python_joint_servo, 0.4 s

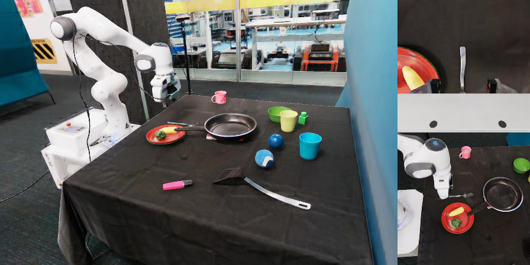R joints 15 -35 -6 -163 -3 130 58, 326 55 124, 1 1 -100, 0 100 1, 69. Camera 1009 -917 558, -42 78 -47, 90 44 -9
arm.servo_j([0.259, -0.616, -0.108, -2.850, -0.060, 2.269, 1.005])
arm.gripper.move(0.069)

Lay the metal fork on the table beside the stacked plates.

finish()
